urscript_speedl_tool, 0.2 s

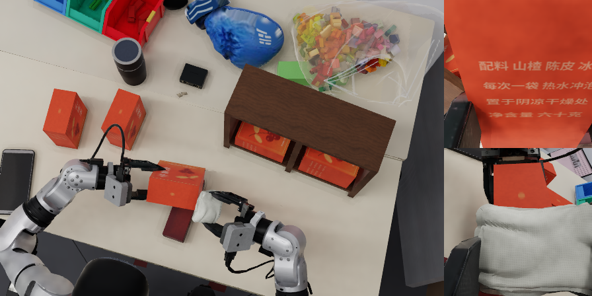R -18 1159 230, -87 24 43, 23 -57 79, 56. L -127 1238 303, 96 28 0, -16 55 -82, 49. Camera 1392, 0 96 29, 100 0 0

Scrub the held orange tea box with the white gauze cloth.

speedl(in_tool([0.142, 0.008, 0.021, 0.12, 0.36, 0.29]), a=5) # right
rq_move(203) # right
speedl(in_tool([0.089, 0.030, -0.079, 0.03, 0.63, -0.31]), a=5) # left
rq_move(235) # left
